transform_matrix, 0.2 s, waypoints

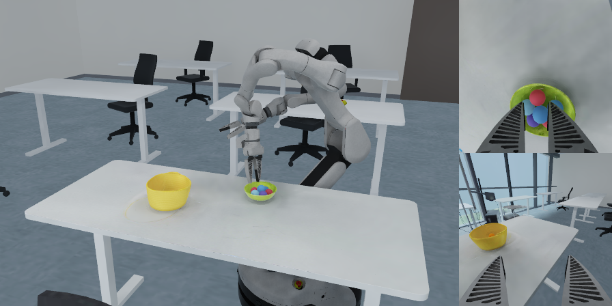R 339 -261 217, 93 -1 -37, -2 -100 -1, 119. L 309 68 82, 6 30 -95, -91 -37 -17, 45. Camera 1019 1689 859, -32 -88 -34, -94 34 0
right matrix: 0.368 -0.015 0.930 0.339 -0.014 -1.000 -0.011 -0.261 0.930 -0.009 -0.368 0.217; gripper: 0.119
left matrix: 0.407 -0.912 0.057 0.309 -0.878 -0.373 0.301 0.068 -0.253 -0.172 -0.952 0.082; gripper: 0.045

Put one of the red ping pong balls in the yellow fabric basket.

left matrix: 0.413 -0.909 0.049 0.307 -0.877 -0.383 0.292 0.072 -0.246 -0.164 -0.955 0.053
